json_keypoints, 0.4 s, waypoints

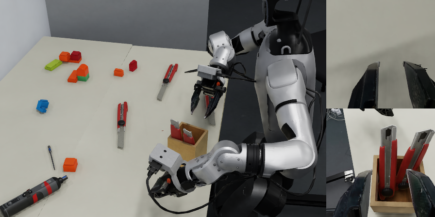R 188 116 161, 22 82 -52, 97 -25 2, 33. L 259 322 75, 71 -18 -68, -24 -97 1, 23. Camera 87 1010 819, 17 -79 -59, -98 -21 0
{"right": {"points": [161.8, 17.1, 223.1, 162.8, 122.6, 160.2, 213.9, 109.4, 161.1]}, "left": {"points": [173.9, 343.2, 157.3, 253.4, 300.4, 75.3, 263.8, 342.6, 74.9]}}

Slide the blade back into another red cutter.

{"right": {"points": [175.7, -110.1, 219.5, 150.1, -37.6, 123.8, 201.6, -36.5, 124.8]}, "left": {"points": [174.1, 343.1, 157.3, 253.6, 300.0, 75.4, 264.1, 342.9, 75.0]}}
